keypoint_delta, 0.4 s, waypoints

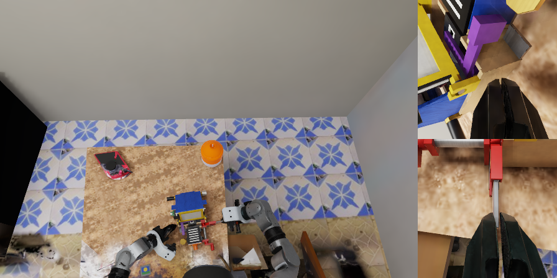R 74 1108 200, -68 73 -10, -16 -1 99, 3. L -110 1113 176, 60 61 52, -46 79 -41, 0. Camera 1146, 1 90 44, 100 -2 0

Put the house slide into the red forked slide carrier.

R499503500494495503496495494 L500500500500500500500500500
